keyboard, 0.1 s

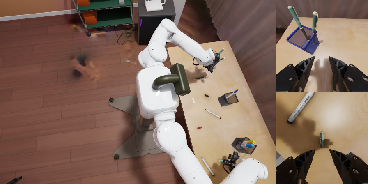R 616 1006 -147, 17 98 -4, 21 0 98, 44. L 574 965 561, 54 82 21, 28 6 -96, 44. Camera 1060, 0 94 33, 100 0 0

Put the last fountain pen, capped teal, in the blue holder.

L> a5 f10 s13 k2 e1 j5
